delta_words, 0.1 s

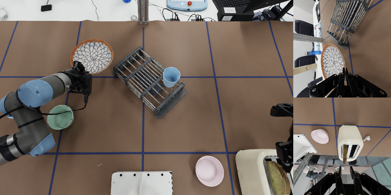R 449 530 -32, 2 67 -74, 100 1 4, 36. L -279 665 365, 13 76 63, -16 65 -75, 6. Camera 791, 1 94 35, 100 -1 0

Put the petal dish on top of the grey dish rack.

R right 0 open 1 L right 93 up 21 away 3 tipaway 1 cw 24 close 6
